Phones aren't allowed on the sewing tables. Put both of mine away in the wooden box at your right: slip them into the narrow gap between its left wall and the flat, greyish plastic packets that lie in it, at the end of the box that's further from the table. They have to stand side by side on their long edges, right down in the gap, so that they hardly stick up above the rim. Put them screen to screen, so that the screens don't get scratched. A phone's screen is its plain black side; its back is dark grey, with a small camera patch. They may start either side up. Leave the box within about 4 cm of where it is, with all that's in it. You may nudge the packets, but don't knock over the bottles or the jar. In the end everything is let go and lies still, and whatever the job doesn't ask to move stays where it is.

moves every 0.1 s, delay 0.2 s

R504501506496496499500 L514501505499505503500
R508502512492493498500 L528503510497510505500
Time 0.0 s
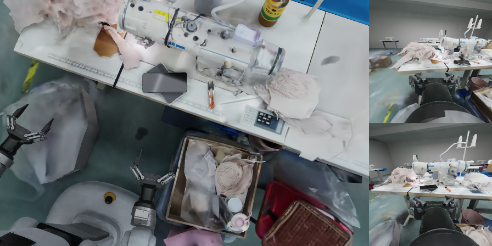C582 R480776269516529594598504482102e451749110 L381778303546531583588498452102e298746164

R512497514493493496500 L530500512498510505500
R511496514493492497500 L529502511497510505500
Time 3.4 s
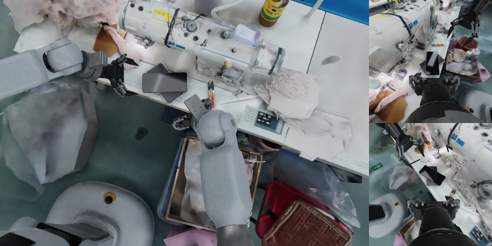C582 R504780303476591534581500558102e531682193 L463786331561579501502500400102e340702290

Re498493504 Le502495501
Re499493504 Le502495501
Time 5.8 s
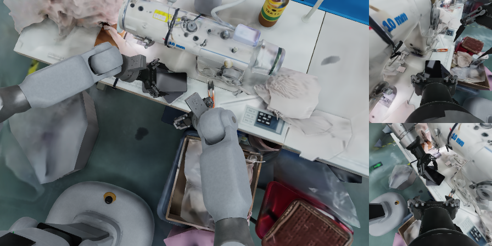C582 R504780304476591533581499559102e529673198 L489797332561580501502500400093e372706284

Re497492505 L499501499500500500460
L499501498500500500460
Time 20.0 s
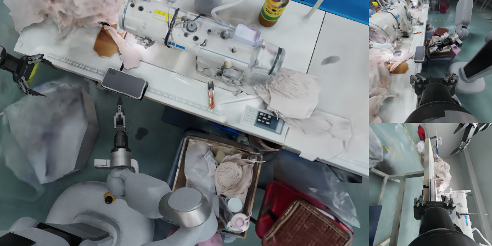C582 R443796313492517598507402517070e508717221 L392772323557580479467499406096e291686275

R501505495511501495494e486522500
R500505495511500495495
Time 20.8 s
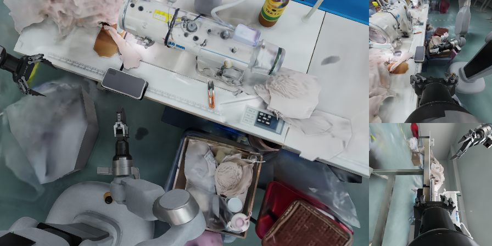C582 R443799310494500600500400500064e502728220 L392772323557580479467499406096e291686275

R499500530500500500494
R500497534501501499489
R501498530501501499492
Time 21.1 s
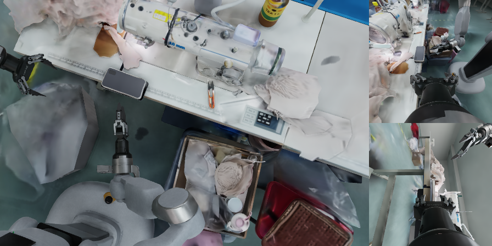C582 R442799315493501600501400501060e501727222 L392772323557580479467499406096e291686275

R500499522500500500491
R501499517500500500494e497502501
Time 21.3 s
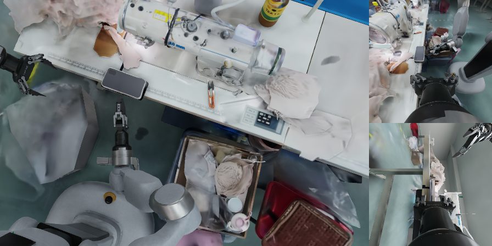C582 R442799321494500600500400500053e499727224 L392772323557580479467499406096e291686275

R501500510e499503499
R502501505
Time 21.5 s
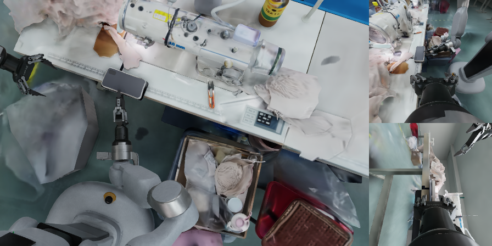C582 R442799325493500600500400500049e498727225 L392772323557580479467499406096e291686275

R502502501500501500460
R500501501500500500460
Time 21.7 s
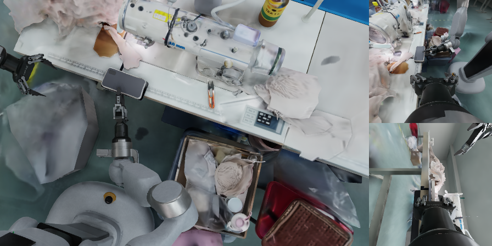C582 R442798326494500600500400500048e498728225 L392772323557580479467499406096e291686275

R500501500500500500463
R500500500500500500473
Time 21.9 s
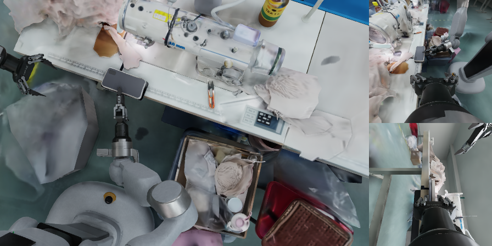C582 R442799326494500600500400500027e497728225 L392772323557580479467499406096e291686275

R500500500500500500473
R500499500500500500473
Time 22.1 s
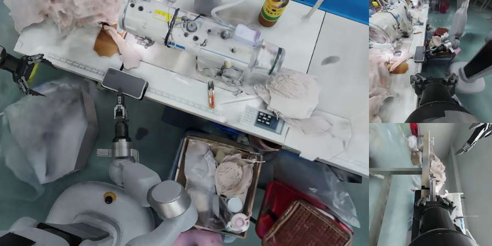C582 R442799326494500600500400500028e497728225 L392772323557580479467499406096e291686275

R500493498
R500487495
R502484483498503504490
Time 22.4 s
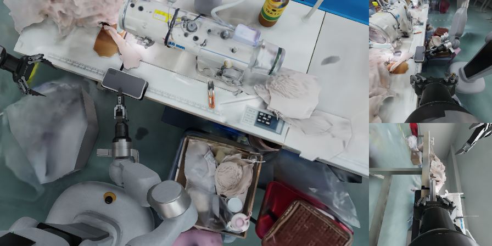C582 R442799326494500600500400500028e498727225 L392772323557580479467499406096e291686275

R504484472496507508490
R503487465495508511490
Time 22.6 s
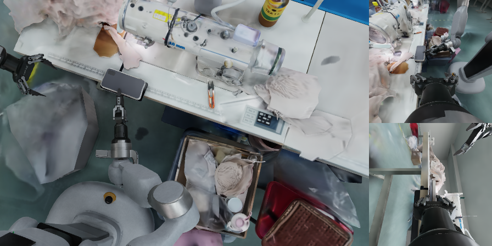C582 R443796323496502600502400502028e500726223 L392772323557580479467499406096e291686275

R501489464495508512490
R502492470496506510490
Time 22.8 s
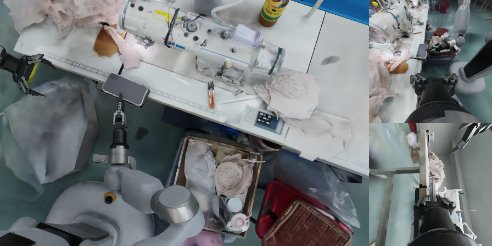C582 R444794316502506600509401505028e504726220 L392772323557580479467499406096e291686275

R505495470496506511490
R510498468495509512490
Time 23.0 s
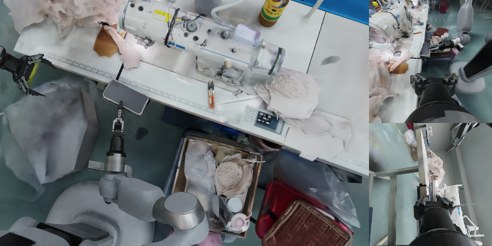C582 R444794309506510599517402509028e507727215 L392772323557580479467499406096e291686275

R508499474495507509490
R508502476496506509490
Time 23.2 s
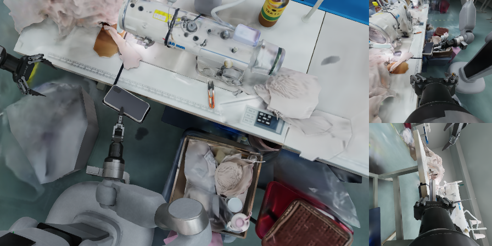C582 R447794303511514598525404511028e509729211 L392772323557580479467499406096e291686275

R515505474496508511490
R513507477496507509490e508508474
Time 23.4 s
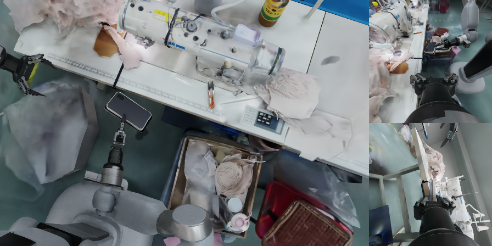C582 R448794299514518597531406513028e511730207 L392772323557580479467499406096e291686275

R512507479496507509490e508507474
R516509477495508511490
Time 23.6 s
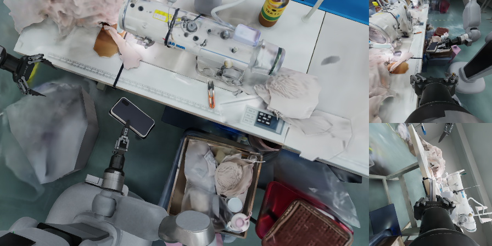C582 R451797293518523596538409515028e512731202 L392772323557580479467499406096e291686275

R515509479496507509490
R515508479496507509490
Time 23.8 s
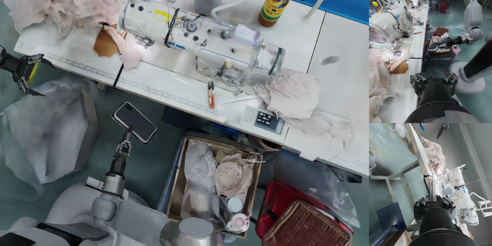C582 R454800288521529593546413516028e514732197 L392772323557580479467499406096e291686275

R516510476495508511490
R514508478496507509490
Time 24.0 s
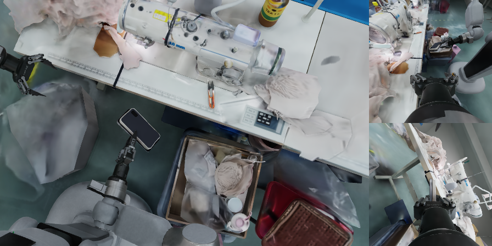C582 R457802284524533591552416517028e515732193 L392772323557580479467499406096e291686275

R514508479496507509490e507501474
R516510476496508510490e508499471
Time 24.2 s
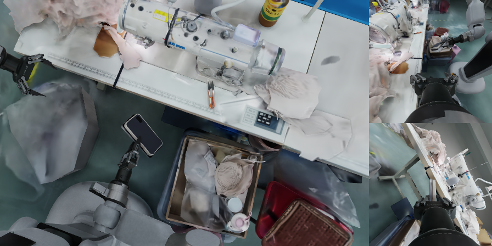C582 R460805279526538588558421517028e517732189 L392772323557580479467499406096e291686275

R516509478496507508490
R514509478495507509490
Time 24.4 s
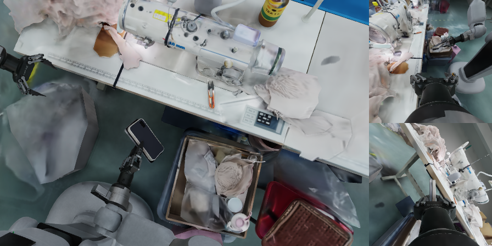C582 R464808274528543586565426516028e518732185 L392772323557580479467499406096e291686275

R515509477495508511490
R514508480496507509490
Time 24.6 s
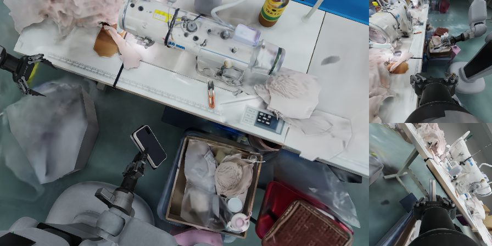C582 R466810270529548583570430516028e520731180 L392772323557580479467499406096e291686275

R514509479496507509490e507493476
R516510476496508510490e507491472
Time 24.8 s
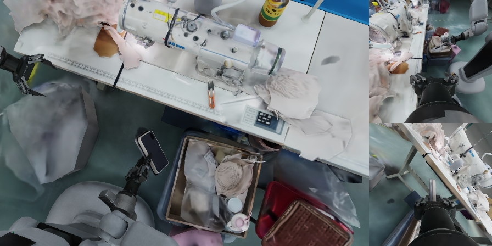C582 R469813265531553579575436514028e521730177 L392772323557580479467499406096e291686275

R516510478496507508490
R515509479496507509490
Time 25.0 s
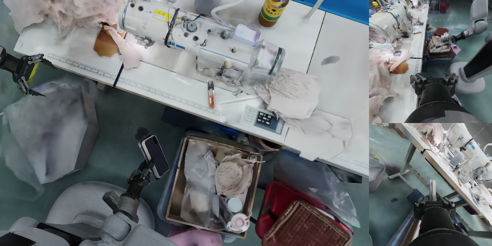C582 R472816260531558575581442512028e522728172 L392772323557580479467499406096e291686275

R516510477495508511490
R515508479496506508490
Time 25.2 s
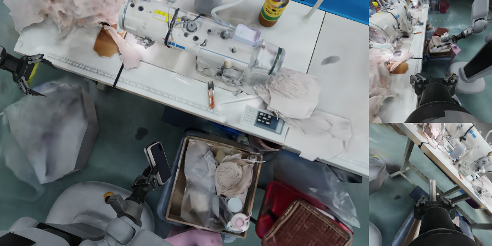C582 R475818256530563572585448510028e524726168 L392772323557580479467499406096e291686275

R515508480496507508490
R515511477495508511490
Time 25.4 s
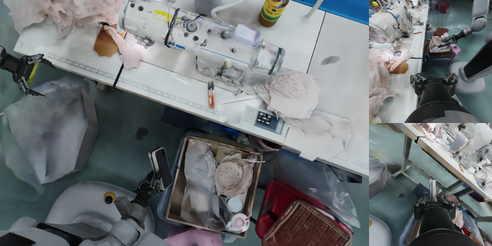C582 R478821251530567568588453507028e525723165 L392772323557580479467499406096e291686275

R515508480496507508490
R516508480496507508490e504485480
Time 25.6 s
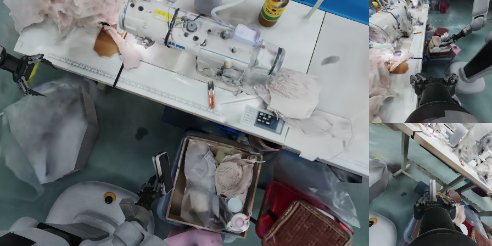C582 R481824246528572563592461504028e527720162 L392772323557580479467499406096e291686275

R515511477495508511490e504482478
R517509479496507508490
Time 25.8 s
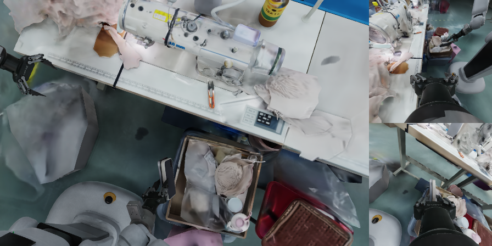C582 R483826242526576560594467501028e528716158 L392772323557580479467499406096e291686275

R518509480496507507490
R517512476495508510490
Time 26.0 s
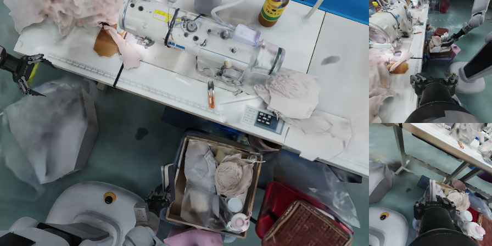C582 R487829237524580555596473497028e528713155 L392772323557580479467499406096e291686275

R518510479496507508490
R517514482496507507490
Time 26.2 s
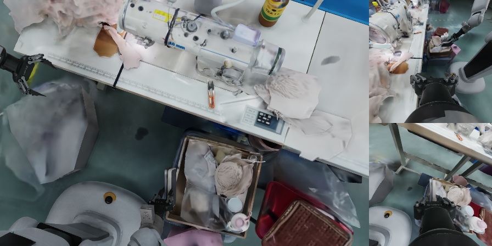C582 R488831232520584551598481492028e529710152 L392772323557580479467499406096e291686275

R512518483496507509490
R512517484496506507490
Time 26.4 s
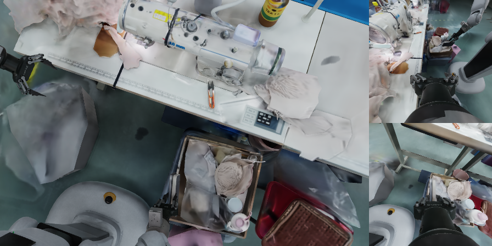C582 R491834228518586548598486488028e529707150 L392772323557580479467499406096e291686275

R510516490497505505490
R505515496498504505490
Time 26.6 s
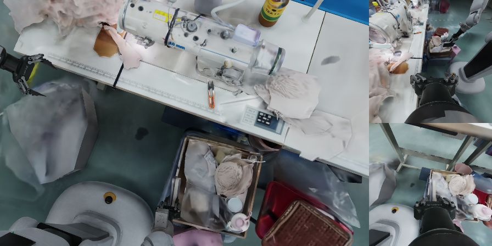C582 R493838224515589544598491484028e529706149 L392772323557580479467499406096e291686275

R502513497498503504490
R501510498499503503490
